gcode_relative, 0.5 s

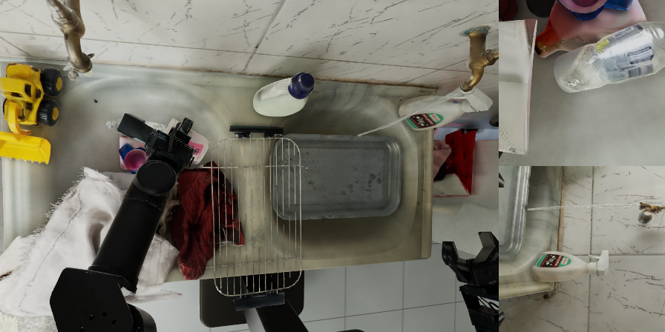R 269 -334 180, 96 15 -25, 15 -99 -2, 107. L 498 363 -97, 17 -5 -98, 87 -47 18, 102. Camera 444 324 717, -2 -21 -98, 0 -98 21

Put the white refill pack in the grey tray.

T2 G91 G1 X-0.2 Y-0.5 Z0.4 A0.0 B0.0 C0.0 S60.6
